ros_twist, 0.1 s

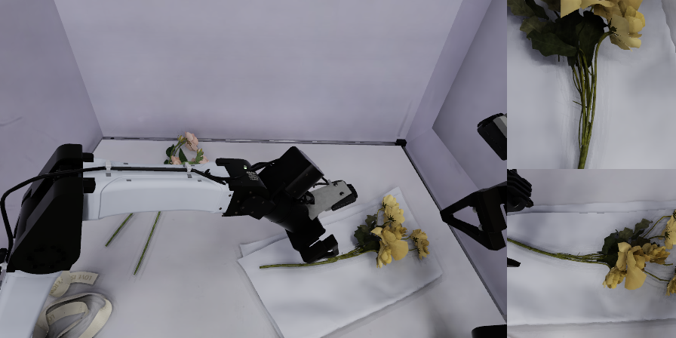R 124 -303 359, 63 28 -72, 41 -91 0, 95. L 223 -139 162, 19 -66 -73, -96 -28 0, 95. Camera -165 6 660, 76 -1 -65, 1 -100 2

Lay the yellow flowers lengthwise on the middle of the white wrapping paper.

finished: true
